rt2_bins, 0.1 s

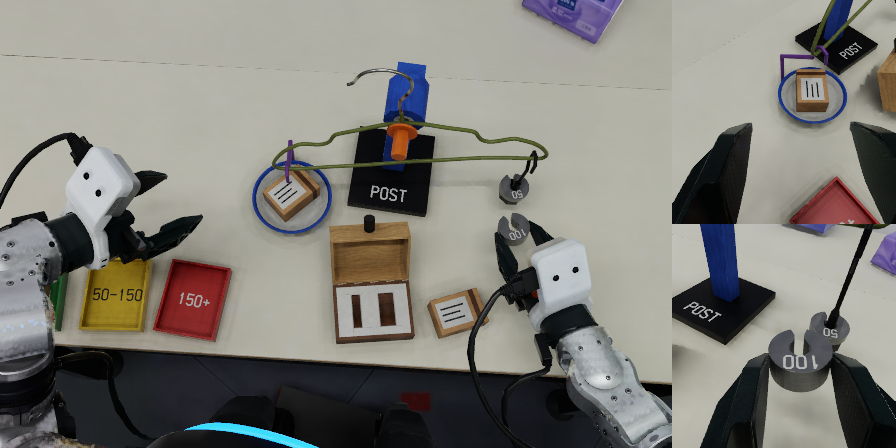R 351 -140 83, 81 50 -31, 55 -82 12, 34. L 267 215 147, 72 -47 -51, -54 -84 1, 57. Camera 82 -9 712, 34 10 -94, 27 -96 0

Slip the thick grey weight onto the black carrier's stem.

0 132 127 128 131 127 125 183 128 128 128 128 128 128 77
